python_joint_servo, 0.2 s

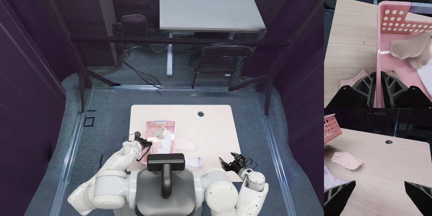R joints -131 -75 135 -105 8 9 59, 246 -402 160, 75 32 -58, 39 -92 -1, 80. L joints 94 -52 -56 -114 -73 33 41, 366 109 116, 54 -27 -80, -8 -96 27, 6. Camera -119 32 1367, 51 -3 -86, -1 -100 3
right.servo_j([-2.293, -1.313, 2.361, -1.826, 0.139, 0.153, 1.031])
right.gripper.move(0.080)
left.servo_j([1.635, -0.900, -0.974, -1.985, -1.279, 0.577, 0.718])
left.gripper.move(0.006)

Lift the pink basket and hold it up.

left.servo_j([1.644, -0.887, -0.990, -1.996, -1.295, 0.570, 0.694])
left.gripper.move(0.000)
